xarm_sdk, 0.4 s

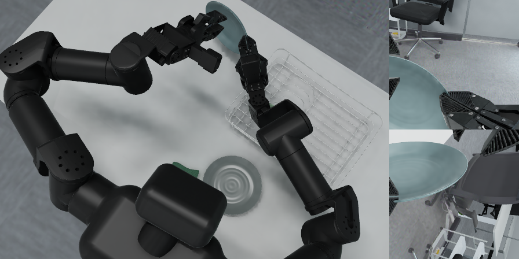R 602 129 238, 73 61 -32, 68 -71 18, 3. L 567 209 316, 81 -20 -56, -58 -8 -81, 26. Camera 26 -74 1433, 22 15 -96, 56 -83 0
right.set_servo_cartesian([602.2, 129.4, 237.5, 149.8, -68.6, 71.9])
right.set_gripper_position(21)
left.set_servo_cartesian([566.8, 208.9, 316.1, -124.5, -10.4, -96.5])
left.set_gripper_position(202)

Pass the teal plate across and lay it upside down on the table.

right.set_servo_cartesian([611.5, 123.2, 245.6, 131.8, -65.4, 91.7])
right.set_gripper_position(0)
left.set_servo_cartesian([567.3, 209.8, 314.8, -124.5, -10.2, -96.4])
left.set_gripper_position(209)
